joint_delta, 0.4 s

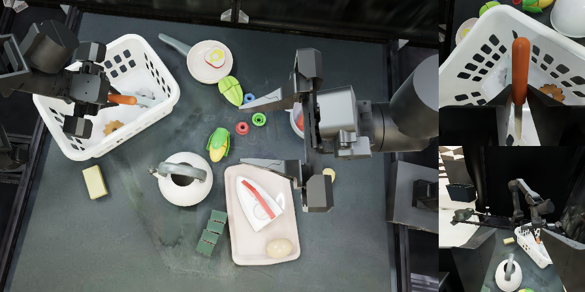R joints 5 75 61 3 -9 -6, 1 -36 358, -9 98 -18, 99 11 8, 60. L joints 26 62 38 -33 8 42, 137 236 103, 20 -53 -83, -95 9 -28, 17. Camera -115 -6 712, 27 1 -96, 10 -100 2

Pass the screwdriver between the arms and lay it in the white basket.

R509481470505522499499 L524638600374534571483
